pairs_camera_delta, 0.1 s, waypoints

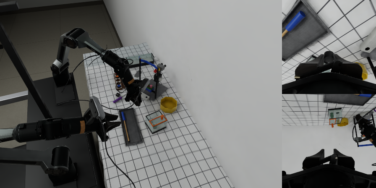R -95 101 727, 79 -2 61, -44 -70 55, 23. L -13 43 1023, 36 80 48, 41 -60 68, 21. Camera 836, 0 -69 -72

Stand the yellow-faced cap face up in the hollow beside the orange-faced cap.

R: position x=+0 y=+0 z=+0 rotation rx=+0.1 ry=-0.3 rz=+0.3 grip=+1 | L: position x=-80 y=-42 z=+21 rotation rx=-7.2 ry=-23.2 rz=-1.1 grip=-21
